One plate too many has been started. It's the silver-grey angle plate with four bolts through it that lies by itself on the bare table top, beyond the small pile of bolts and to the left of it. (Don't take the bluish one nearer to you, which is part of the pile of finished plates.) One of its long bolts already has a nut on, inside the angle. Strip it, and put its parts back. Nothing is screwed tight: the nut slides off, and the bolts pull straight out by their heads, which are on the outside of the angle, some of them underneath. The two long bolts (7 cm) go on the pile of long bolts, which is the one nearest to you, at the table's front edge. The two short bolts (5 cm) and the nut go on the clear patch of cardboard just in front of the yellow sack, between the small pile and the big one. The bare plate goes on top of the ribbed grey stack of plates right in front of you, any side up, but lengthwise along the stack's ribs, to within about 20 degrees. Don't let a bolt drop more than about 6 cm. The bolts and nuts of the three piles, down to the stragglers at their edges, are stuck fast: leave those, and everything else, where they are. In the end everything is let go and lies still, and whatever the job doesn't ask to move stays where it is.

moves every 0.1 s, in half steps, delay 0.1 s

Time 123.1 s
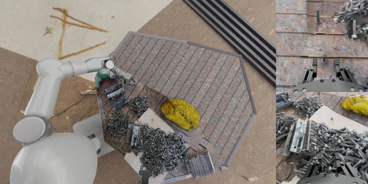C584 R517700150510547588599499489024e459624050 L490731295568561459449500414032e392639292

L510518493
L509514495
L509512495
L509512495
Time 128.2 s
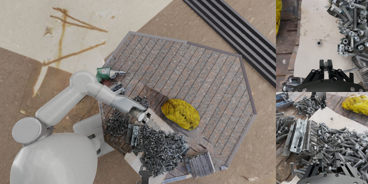C584 R517700150510547588599499489024e459624050 L523723220537589474442500418007e434636272

L503522488
L501520494503502503493
L502522501
L501524498503502503493
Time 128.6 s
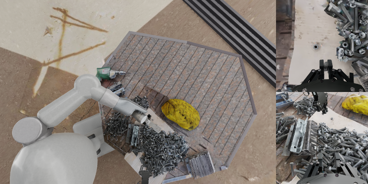C584 R517700150510547588599499489024e459624050 L524728217533591476441500419007e438638268

L501520498
L501516498503502503493
L500514500
L500514500
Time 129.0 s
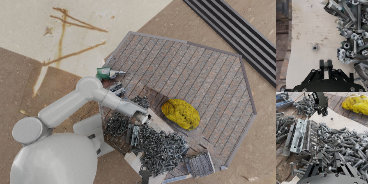C584 R517700150510547588599499489024e459624050 L524733216531592476441499420007e440640265

L500516500504500502493
L501512498
L500506500
L498504504
